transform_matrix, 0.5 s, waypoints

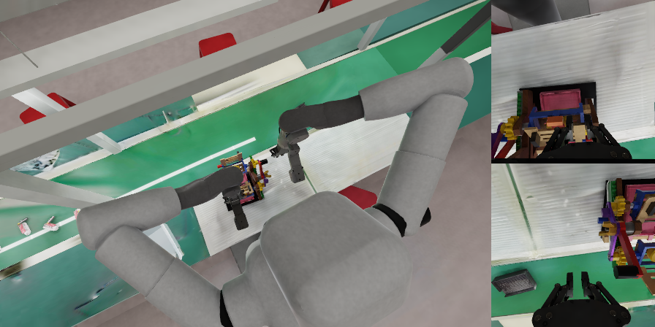R 319 -151 218, 4 -1 -100, 13 99 0, 13. L 249 79 120, -11 1 -99, 14 99 -1, 18. Camera 129 95 1014, 26 -13 -96, -45 -89 0
right matrix: -0.991 0.127 0.039 0.319 0.127 0.992 -0.010 -0.151 -0.040 -0.005 -0.999 0.218; gripper: 0.013
left matrix: -0.984 0.142 -0.107 0.249 0.142 0.990 0.010 0.079 0.107 -0.006 -0.994 0.120; gripper: 0.018

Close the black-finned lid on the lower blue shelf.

left matrix: -0.982 0.142 -0.123 0.247 0.142 0.990 0.011 0.079 0.123 -0.007 -0.992 0.112; gripper: 0.015
